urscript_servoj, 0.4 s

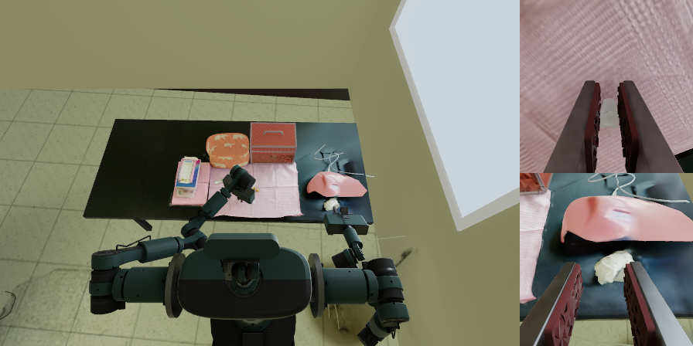R joints 82 -80 53 138 -27 -82 -145, 337 -368 170, 79 1 -61, -2 -100 -4, 21. L joints -117 -128 121 -58 13 100 -8, 447 58 27, -1 -2 -100, -57 -82 2, 9. Camera -102 -40 1308, 48 0 -88, 1 -100 0
servoj([1.4275, -1.3910, 0.9336, 2.4006, -0.4630, -1.4250, -2.5352]) # right
rq_move(192) # right
servoj([-2.0347, -2.2308, 2.1127, -1.0063, 0.2287, 1.7510, -0.1476]) # left
rq_move(229) # left

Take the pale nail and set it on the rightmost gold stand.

servoj([1.4712, -1.3915, 0.9017, 2.4136, -0.4667, -1.4814, -2.5279]) # right
rq_move(193) # right
servoj([-2.0431, -2.2615, 2.0879, -0.9972, 0.2599, 1.7596, -0.2744]) # left
rq_move(244) # left
